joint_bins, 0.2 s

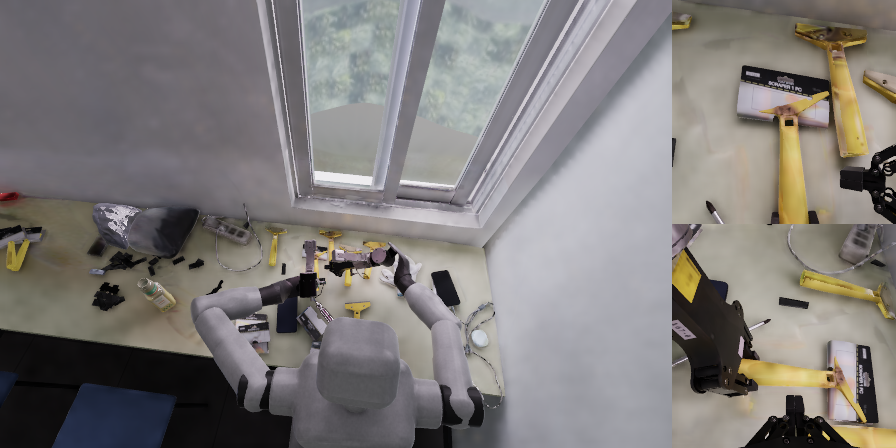R joints 54 8 -67 -45 18 -6 51, 507 117 56, 5 83 -55, 97 9 22, 0. L joints -67 45 97 -103 -126 7 60, 458 160 25, 46 -1 -89, 11 -99 7, 28. Camera -99 48 1328, 54 3 -84, 8 -100 1

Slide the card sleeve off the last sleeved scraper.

128 128 128 128 128 128 128 0 131 122 126 124 125 110 143 0
